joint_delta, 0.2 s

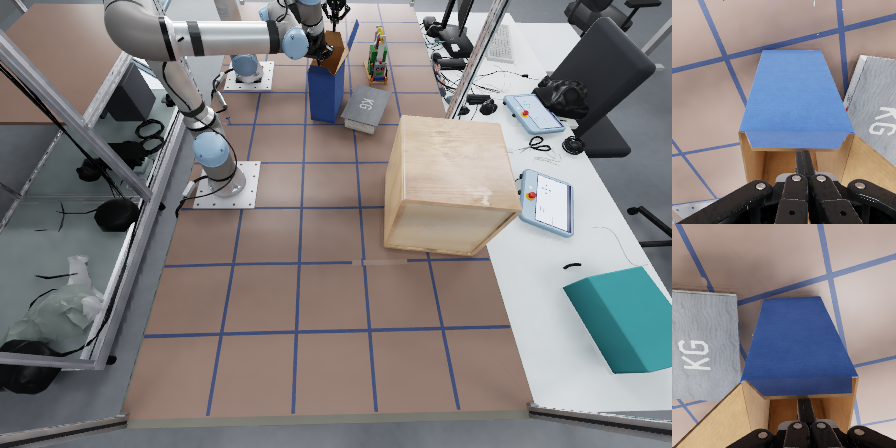R joints 111 -96 105 -112 -73 128, 394 0 313, 9 37 -93, -97 26 0, 0. L joints -77 -87 -96 -97 70 -62, 459 243 318, -9 -37 -93, 97 -24 0, 0. Camera 421 -1124 993, 3 49 -87, 100 -3 2

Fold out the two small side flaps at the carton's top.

R493487480535502493500 L508499532466502508499
